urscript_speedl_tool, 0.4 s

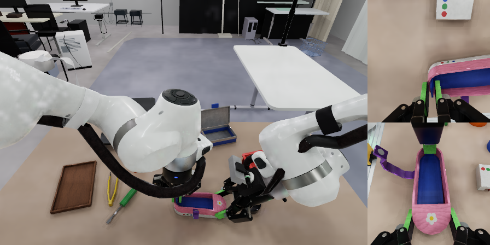R 111 576 334, -72 70 4, 4 -1 100, 59. L -15 541 339, -2 100 2, 100 2 -6, 15. Camera 599, 1 61 79, 100 -1 0

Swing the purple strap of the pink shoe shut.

speedl(in_tool([0.000, 0.000, 0.000, 0.00, 0.00, 0.00]), a=5) # right
rq_move(200) # right
speedl(in_tool([0.001, 0.000, -0.020, 0.00, -0.01, 0.00]), a=5) # left
rq_move(186) # left
